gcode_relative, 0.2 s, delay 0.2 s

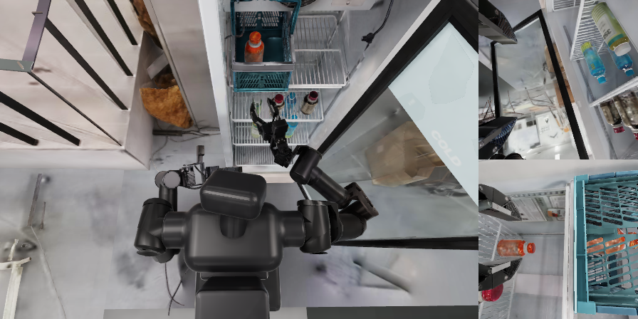R 499 -105 462, 95 30 -8, 30 -96 0, 61. L 291 -24 225, 19 -93 -31, -26 -35 90, 106. Camera -35 -16 1344, 32 0 -95, -1 -100 0

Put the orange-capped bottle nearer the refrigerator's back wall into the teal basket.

T1 G91 G1 X23.8 Y5.8 Z-13.4 A0.5 B-1.5 C-3.1 S60.9
